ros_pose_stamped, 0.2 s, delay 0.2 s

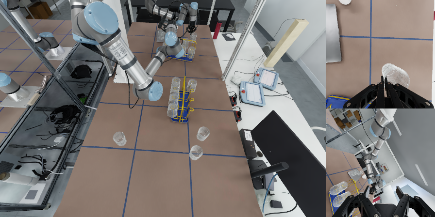R 423 68 518, 1 100 -1, 50 0 87, 88. L 672 611 133, 6 1 -100, 100 -1 6, 6. Camera 403 -1122 1004, -2 57 -82, 100 5 1
right_pose: {position: {x: 0.4232, y: 0.0676, z: 0.5177}, orientation: {x: -0.185, y: -0.684, z: -0.682, w: 0.178}}
right_gripper: {position: 0.0878}
left_pose: {position: {x: 0.6716, y: 0.6112, z: 0.1332}, orientation: {x: 0.711, y: 0.703, z: 0.023, w: 0.018}}
left_gripper: {position: 0.0060}

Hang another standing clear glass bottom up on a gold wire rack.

right_pose: {position: {x: 0.4231, y: 0.0676, z: 0.5176}, orientation: {x: -0.185, y: -0.684, z: -0.682, w: 0.178}}
right_gripper: {position: 0.0876}
left_pose: {position: {x: 0.6722, y: 0.6110, z: 0.1456}, orientation: {x: 0.711, y: 0.703, z: 0.022, w: 0.020}}
left_gripper: {position: 0.0000}
